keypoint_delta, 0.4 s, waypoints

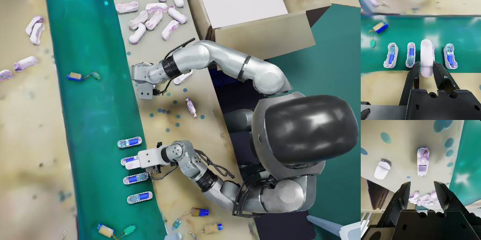R -106 798 359, 6 91 41, -99 1 12, 48. L -120 793 32, -74 65 -17, -23 0 97, 25. Camera 864, 0 98 22, 100 0 0

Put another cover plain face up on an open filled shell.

R501526509504502499495501501 L490512473506500475495500523
